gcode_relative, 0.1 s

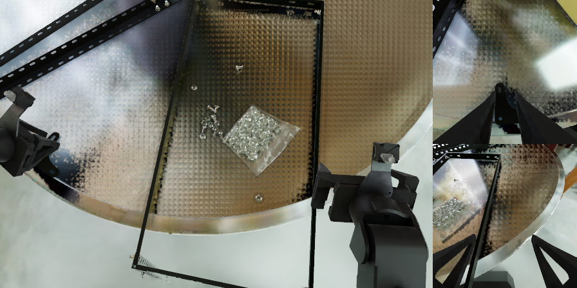R 449 -232 51, 79 0 -62, -1 -100 -2, 99. L 496 321 22, 43 -31 -85, -57 -82 1, 34. Camera 264 -45 607, 38 7 -92, 6 -100 -5

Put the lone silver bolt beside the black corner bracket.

T1 G91 G1 X0.0 Y0.0 Z0.0 A0.0 B0.0 C0.0 S99.4
T2 G91 G1 X12.3 Y-17.4 Z12.5 A-0.4 B-1.4 C0.6 S36.1
